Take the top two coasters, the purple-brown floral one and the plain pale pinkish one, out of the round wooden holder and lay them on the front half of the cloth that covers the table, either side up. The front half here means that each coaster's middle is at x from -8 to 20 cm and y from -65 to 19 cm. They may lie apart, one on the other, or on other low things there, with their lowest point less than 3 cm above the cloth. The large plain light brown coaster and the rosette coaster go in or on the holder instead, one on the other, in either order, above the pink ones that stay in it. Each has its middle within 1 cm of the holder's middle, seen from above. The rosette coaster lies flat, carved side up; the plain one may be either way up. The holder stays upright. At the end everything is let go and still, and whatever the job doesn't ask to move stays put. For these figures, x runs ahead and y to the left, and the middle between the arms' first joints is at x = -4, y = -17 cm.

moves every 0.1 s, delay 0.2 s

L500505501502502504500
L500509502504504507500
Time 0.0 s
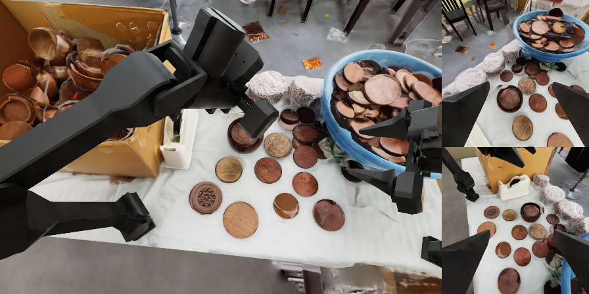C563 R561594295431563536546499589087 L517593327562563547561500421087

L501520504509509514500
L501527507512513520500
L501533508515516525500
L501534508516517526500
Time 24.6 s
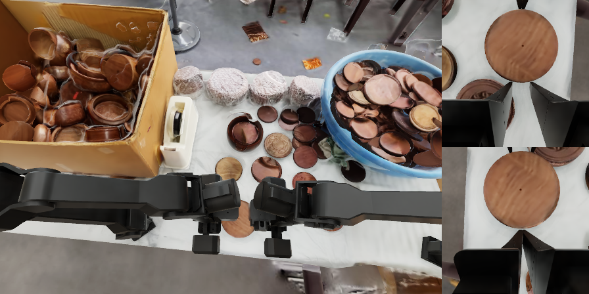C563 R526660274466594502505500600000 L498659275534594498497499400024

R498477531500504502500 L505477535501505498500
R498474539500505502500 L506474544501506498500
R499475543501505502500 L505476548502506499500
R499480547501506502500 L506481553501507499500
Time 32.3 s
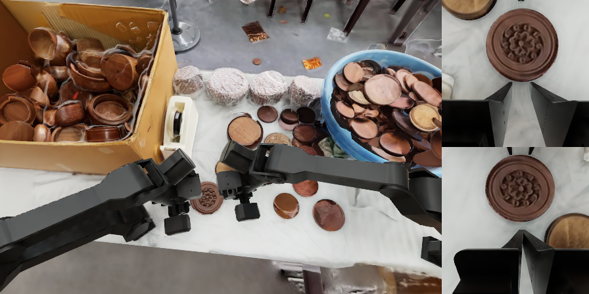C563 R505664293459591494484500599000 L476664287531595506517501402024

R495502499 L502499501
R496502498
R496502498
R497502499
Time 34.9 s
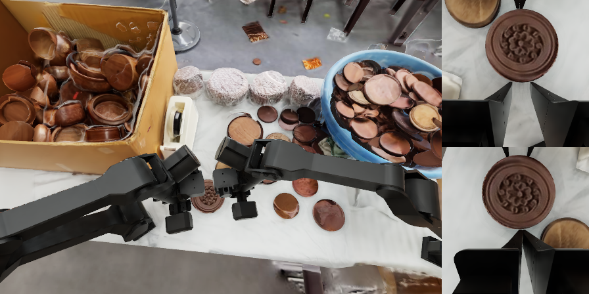C563 R504661293461592494485500599000 L477659287528596505518500402024

R509489499500501502500 L513489503500502499500
R521480501500503502500 L524480506500504498500
R529475501500505501500 L531474510500506498500
R528474506500510500500 L531473519501511498500
R523478511500514500500 L527477526501514498500
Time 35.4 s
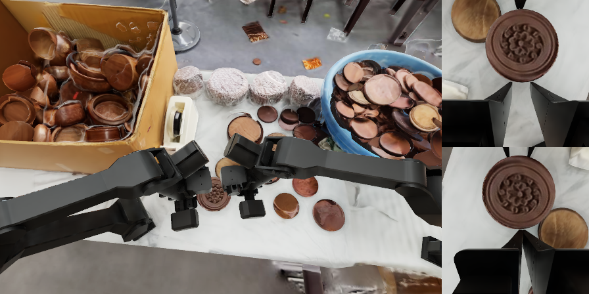C563 R510656294460592495488500599000 L483654289528596504515500401024

R514485519500519500500 L518484537502520498500
R507490524499523500500 L512490545502524498500
R501492527499525501500 L509493551501526497500
R499493528499526500500 L510494550500527497500
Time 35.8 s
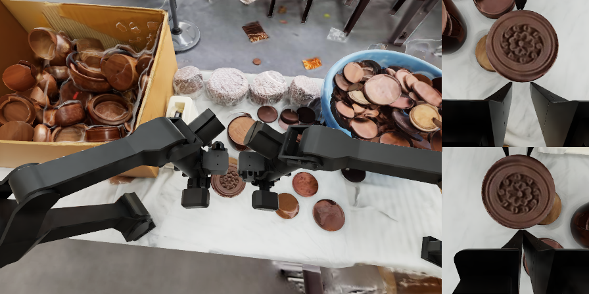C563 R519649298461592503506499600000 L491647298529596499498499400024

R498493529500526500500 L510494549500526498500
R497493529499525500500 L511494547500526498500
R497494525499521501500 L511495539500522498500
R497494521499518501500 L510496532500519498500
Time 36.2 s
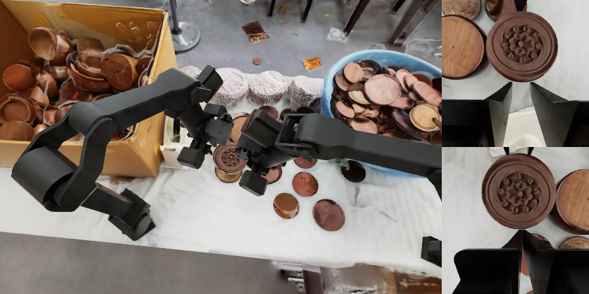C563 R519647311467593517545499589000 L494645321529595486458500409024

R497495516500513501500 L508497521499513498500
R497496512501509501500 L507497514499509498500
R498497506501504501500 L504499505499505499500
R498497503 L503500500
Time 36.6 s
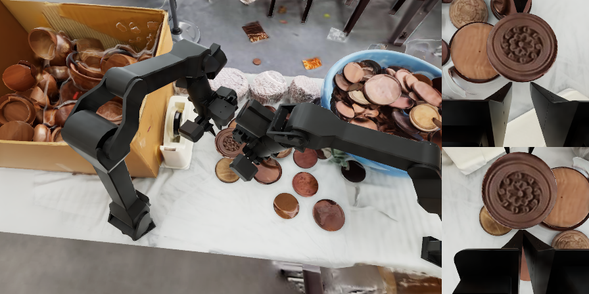C563 R519646318472593523563500577000 L497644334527594479439500421024

R498498501 L503500498
R498498501 L503499499
R498497502 L502500498
R498498502 L502500498
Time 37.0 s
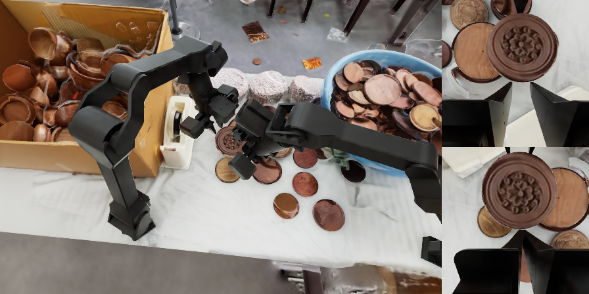C563 R519646318473593524565499576000 L497644335526594478437500423024

R498497502 L502499498
R498497502 L502499498
R498497501 L502500498
R498497501 L502500498
R498497501 L502500498
R498497502 L502500498
R498497502 L502500498
R504498508 L508500504
R509498514501500502500 L513501511
R518499524502500502500 L521501521
R523499532503500503500 L527502528
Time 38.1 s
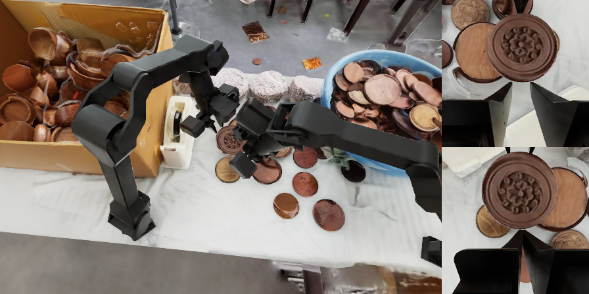C563 R520646320473593524565499576000 L498644337526594478436500423024

R520500529502500503500 L525503525
R516502522 L519504518
R507505510 L511508508
R501507504 L506511502
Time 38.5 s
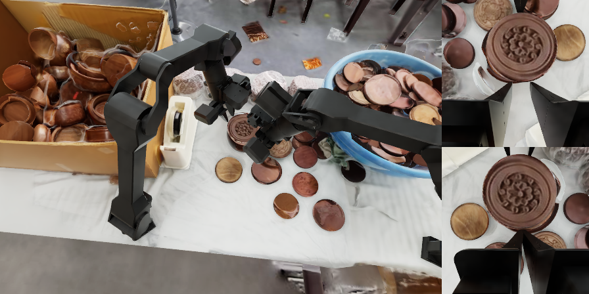C563 R528647330471592526565499576000 L507646347527594479436500423024

R499506501 L502509498
R500502499 L501504499
R501500499 L499501500
R501499498 L499502501
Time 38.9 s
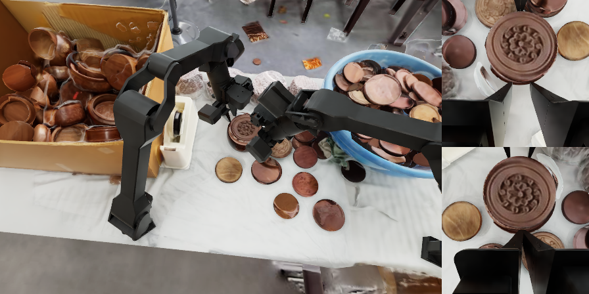C563 R530650332470592526565500576000 L508649349526594478437500423024

R502499497 L498501502
R504499497 L496500503
R503500499 L498500502
hold
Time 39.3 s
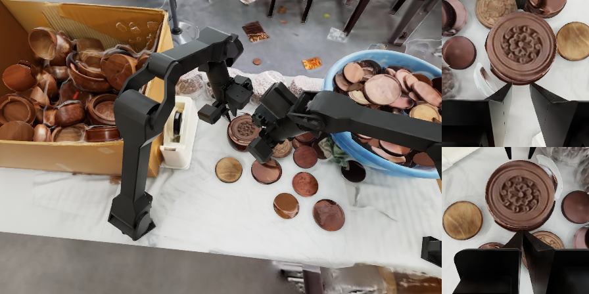C563 R530649331469591526565500576000 L508649349528593477436500423024

hold
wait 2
R501493499 L499495500
R501486499 L499489500
R507479494501500500514 L498481497501500500507
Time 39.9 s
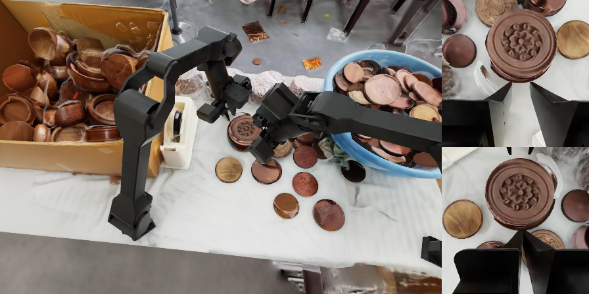C563 R531649331469591526565500576000 L508649349528593477436500423024

R514477491501500501512 L498476492500500500507
R524476484500500500536 L497473485500500500519
R530475479500500500520 L495472478500500500515
R529477479500500500530 L496476478500500500518
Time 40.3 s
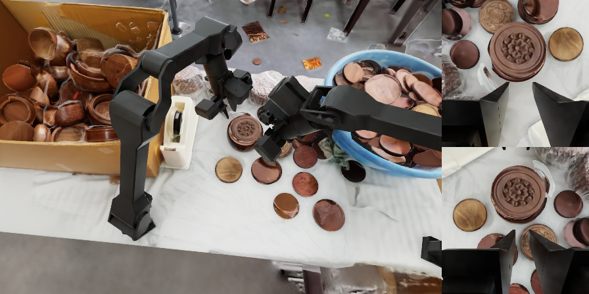C563 R535641328469591527565500576020 L507641347528593477436500423035

R525481482500500500513 L496480481500500500508
R517486488500500500516 L497486487500500500510
R512492492 L498490491
R506497496500500500505 L499495496
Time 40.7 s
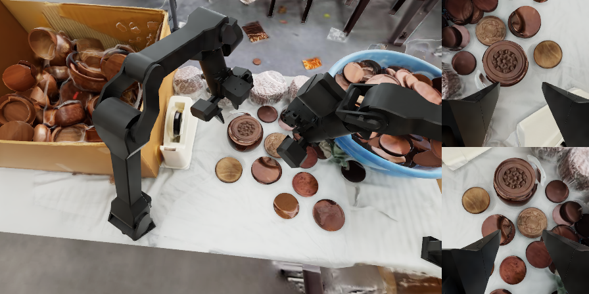C563 R544632322469591527565500576057 L506633340527593477436500423058

R502498499 L500498498
hold
hold
hold
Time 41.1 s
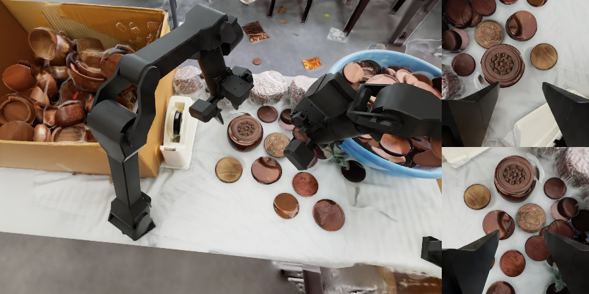C563 R547630320469591527565500576061 L505630338527593477436500423059

hold
hold
hold
hold
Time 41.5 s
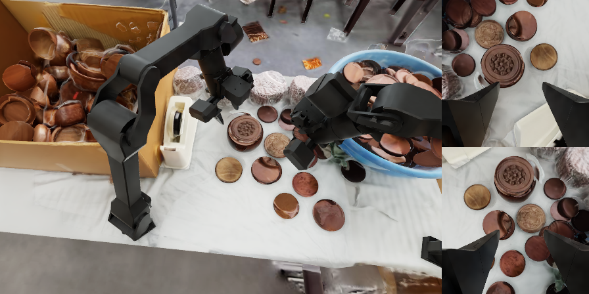C563 R547630320468591527565500576061 L505630338527593477436500423059

hold
hold
hold
hold
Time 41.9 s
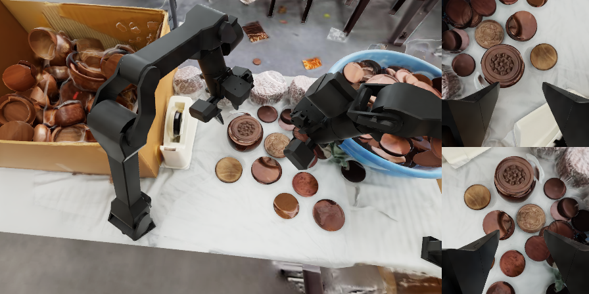C563 R547630320468591527565500576061 L505630338527593477436500423059

hold
hold
hold
hold
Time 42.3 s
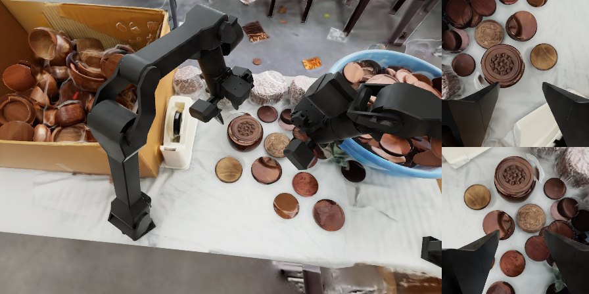C563 R547630320468591527565500576061 L505630338527593477436500423059

done
